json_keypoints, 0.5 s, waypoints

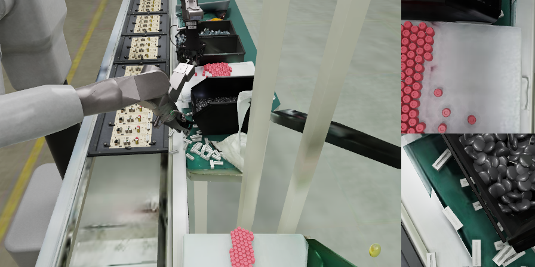R 429 -207 38, 25 43 -87, 86 -50 0, 16. L 480 88 103, 5 -50 -87, -100 -10 0, 16. Camera 430 -951 661, 5 76 -65, 100 -7 0
{"right": {"points": [398.5, -258.4, 142.2, 413.6, -197.6, 38.3, 444.3, -215.5, 38.4]}, "left": {"points": [474.7, 147.4, 206.9, 462.1, 85.9, 103.0, 498.3, 89.4, 102.9]}}

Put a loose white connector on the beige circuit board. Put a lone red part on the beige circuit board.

{"right": {"points": [409.4, -236.3, 119.6, 424.8, -175.9, 15.7, 454.6, -193.3, 15.7]}, "left": {"points": [477.8, 126.0, 184.1, 465.6, 64.7, 80.1, 501.0, 68.2, 80.0]}}
